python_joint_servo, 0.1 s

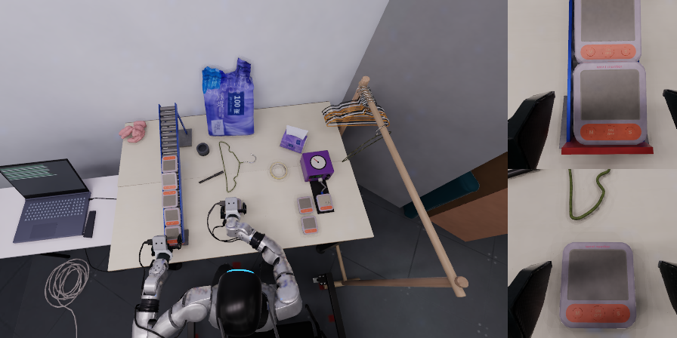R joints -60 4 49 28 76 26 -66, 379 75 60, 76 6 -64, 8 -100 1, 82. L joints 47 58 36 -32 -72 27 7, 218 334 102, 83 11 -55, 13 -99 0, 82. Camera 57 -45 1145, 42 3 -91, 4 -100 -2
right.servo_j([-1.054, 0.063, 0.856, 0.488, 1.330, 0.448, -1.160])
right.gripper.move(0.082)
left.servo_j([0.813, 1.009, 0.630, -0.559, -1.250, 0.477, 0.116])
left.gripper.move(0.082)

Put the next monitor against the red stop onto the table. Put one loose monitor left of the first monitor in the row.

right.servo_j([-1.036, 0.104, 0.888, 0.586, 1.283, 0.387, -1.091])
right.gripper.move(0.083)
left.servo_j([0.736, 0.829, 0.438, -0.489, -0.961, 0.236, 0.028])
left.gripper.move(0.083)
